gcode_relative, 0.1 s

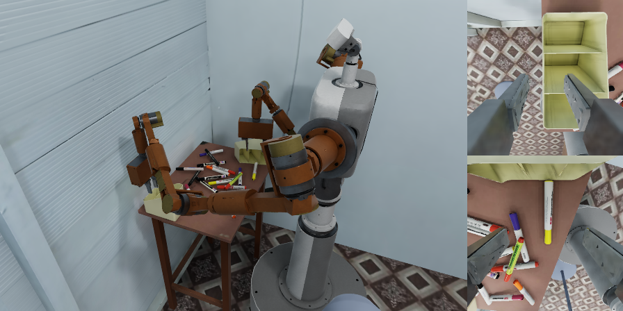R 310 -234 134, 0 0 -100, -97 -22 0, 63. L 581 210 155, -7 0 -100, -2 -100 0, 29. Camera -75 994 971, 31 -77 -56, -93 -37 0

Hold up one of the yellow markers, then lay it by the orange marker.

T1 G91 G1 X-0.6 Y4.0 Z-2.5 A0.2 B-0.2 C0.0 S35.2
T2 G91 G1 X0.0 Y0.0 Z0.0 A0.0 B0.0 C0.0 S28.8
